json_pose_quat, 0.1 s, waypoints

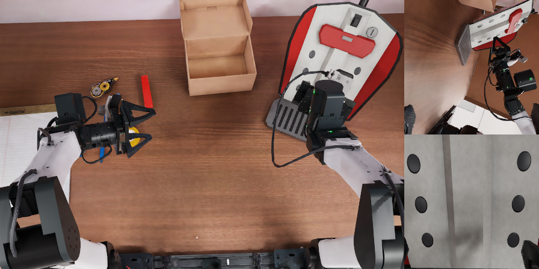R 420 -305 123, 76 -35 -55, -44 -90 -4, 92. L 327 146 153, 27 -91 -30, 31 -21 93, 93. Camera 18 25 913, 35 -1 -94, -3 -100 0
{"right": {"position": [0.420, -0.305, 0.123], "rotation": [0.089, 0.855, -0.210, 0.466], "gripper": 0.092}, "left": {"position": [0.327, 0.146, 0.153], "rotation": [0.592, 0.778, 0.210, 0.015], "gripper": 0.093}}

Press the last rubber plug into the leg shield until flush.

{"done": true}
